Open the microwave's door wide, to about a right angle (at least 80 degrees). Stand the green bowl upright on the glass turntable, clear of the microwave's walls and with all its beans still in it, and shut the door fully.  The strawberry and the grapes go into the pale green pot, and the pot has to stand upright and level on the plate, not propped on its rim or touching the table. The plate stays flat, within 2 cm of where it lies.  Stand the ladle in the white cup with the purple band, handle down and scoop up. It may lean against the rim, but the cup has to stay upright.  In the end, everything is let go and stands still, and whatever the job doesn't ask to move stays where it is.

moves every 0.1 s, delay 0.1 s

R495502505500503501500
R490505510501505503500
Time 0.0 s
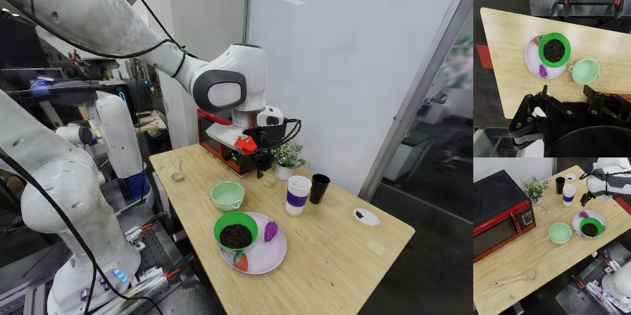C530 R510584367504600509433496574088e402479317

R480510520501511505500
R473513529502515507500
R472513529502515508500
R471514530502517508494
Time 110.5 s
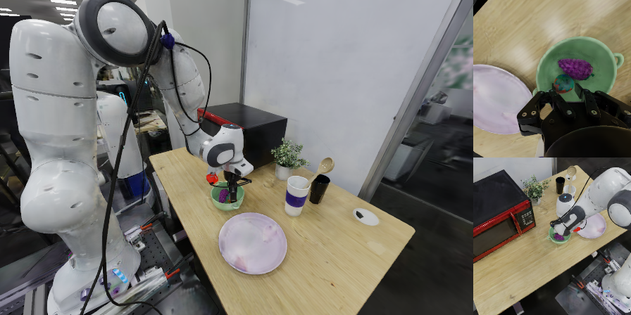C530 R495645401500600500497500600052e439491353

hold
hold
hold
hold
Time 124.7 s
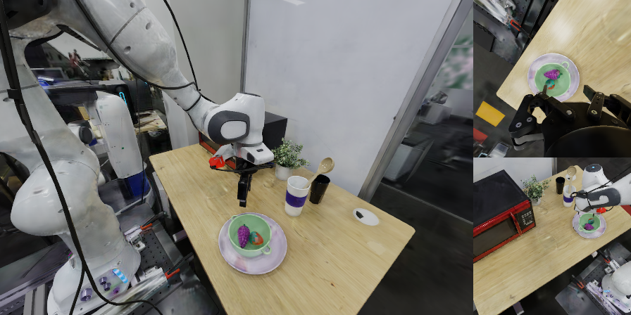C530 R507612364497599490522510597088e418480331

hold
hold
hold
hold
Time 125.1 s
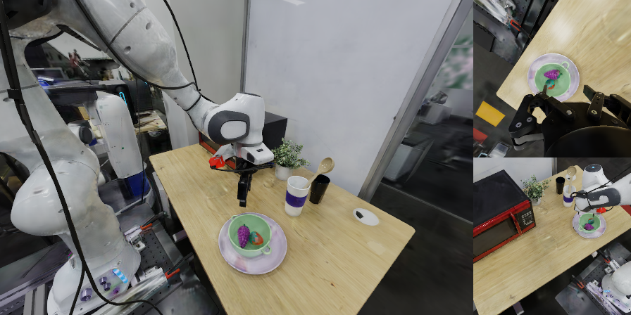C530 R507612364497599490522510597088e418480331

hold
hold
hold
hold
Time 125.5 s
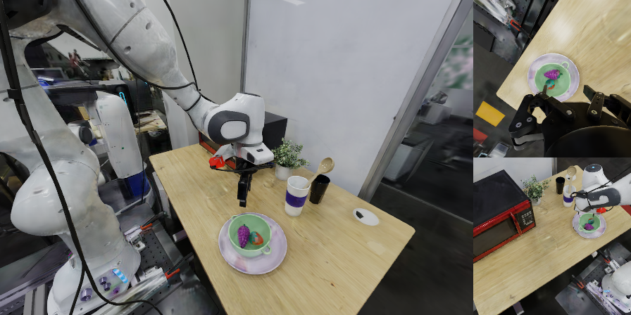C530 R507612364497599490522510597088e418480331

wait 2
R502500501
R502499501
R502499501
R502499501
done
